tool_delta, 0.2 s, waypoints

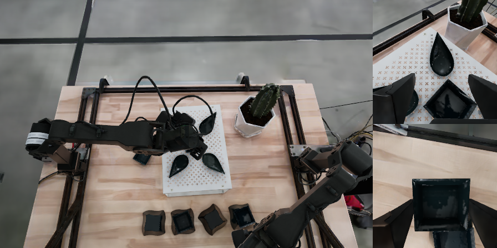R 248 831 -66, 12 97 -21, -97 7 -21, 60. L 26 686 267, 54 68 49, 73 -8 -68, 60. Camera 914, 0 92 39, 100 0 0

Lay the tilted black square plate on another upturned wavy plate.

R493529471506504495459 L500500500500500500501
